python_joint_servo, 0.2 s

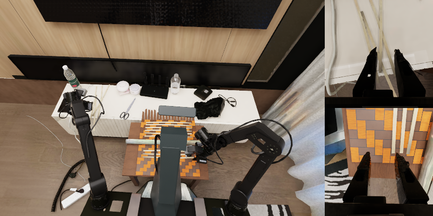R joints 50 81 -37 13 -9 -48, 176 -133 125, -2 38 -92, 100 4 -1, 29. L joints 36 112 -78 -16 -41 17, 496 531 122, 74 -11 -67, -16 -99 -1, 25. Camera -147 26 1049, 56 3 -83, 6 -100 1
right.servo_j([0.875, 1.420, -0.646, 0.218, -0.149, -0.839])
right.gripper.move(0.029)
left.servo_j([0.626, 1.957, -1.363, -0.285, -0.715, 0.289])
left.gripper.move(0.025)

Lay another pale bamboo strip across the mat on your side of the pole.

right.gripper.move(0.030)
left.servo_j([0.602, 2.040, -1.662, 0.215, -0.614, 0.459])
left.gripper.move(0.020)
